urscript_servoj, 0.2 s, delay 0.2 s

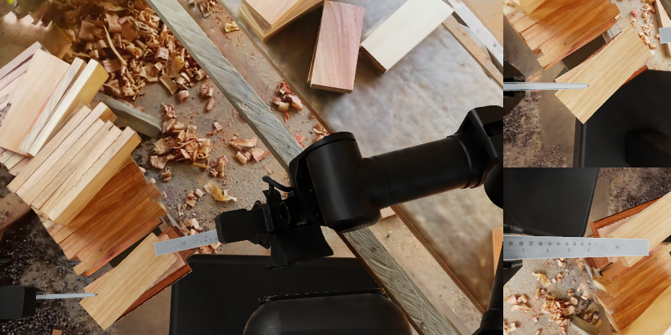R joints 112 -150 -93 -130 -75 70 -7, 247 41 -19, -1 41 -91, 99 10 4, 24. L joints -46 121 -87 -120 13 -17 -52, 165 452 -2, -3 -34 -94, -100 9 0, 8. Camera 169 54 991, 19 -2 -98, -11 -99 0
servoj([1.9547, -2.6182, -1.6228, -2.2651, -1.3141, 1.2280, -0.1237]) # right
rq_move(196) # right
servoj([-0.7952, 2.1136, -1.5242, -2.0899, 0.2307, -0.2977, -0.9081]) # left
rq_move(236) # left

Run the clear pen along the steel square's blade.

servoj([1.7035, -2.2372, -1.6155, -2.5638, -1.3801, 1.2374, 0.0026]) # right
rq_move(255) # right
rq_move(255) # left
